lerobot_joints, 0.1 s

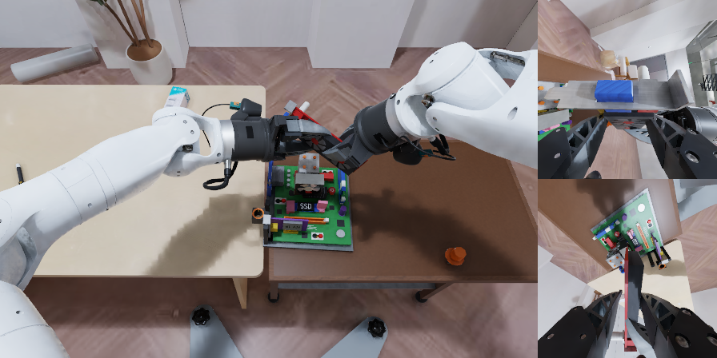R joints 43 -59 -50 -97 -73 -31 -20, 483 -37 281, 26 45 -85, -87 50 0, 29. L joints 7 -40 12 -87 -149 32 -18, 498 1 275, 24 -95 -20, -15 -24 96, 53. Camera 85 64 814, 51 3 -86, 5 -100 0
{"right_j1.pos": 42.5, "right_j2.pos": -58.5, "right_j3.pos": -50.5, "right_j4.pos": -97.5, "right_j5.pos": -72.9, "right_j6.pos": -31.3, "right_j7.pos": -19.6, "right_grip.pos": 34, "left_j1.pos": 6.9, "left_j2.pos": -39.8, "left_j3.pos": 12.1, "left_j4.pos": -87.2, "left_j5.pos": -148.6, "left_j6.pos": 32.4, "left_j7.pos": -18.3, "left_grip.pos": 62}

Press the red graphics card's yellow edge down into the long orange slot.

{"right_j1.pos": 41.3, "right_j2.pos": -59.4, "right_j3.pos": -50.3, "right_j4.pos": -96.9, "right_j5.pos": -72.7, "right_j6.pos": -30.7, "right_j7.pos": -19.0, "right_grip.pos": 35, "left_j1.pos": 6.9, "left_j2.pos": -39.8, "left_j3.pos": 12.1, "left_j4.pos": -87.2, "left_j5.pos": -148.6, "left_j6.pos": 32.4, "left_j7.pos": -18.3, "left_grip.pos": 15}
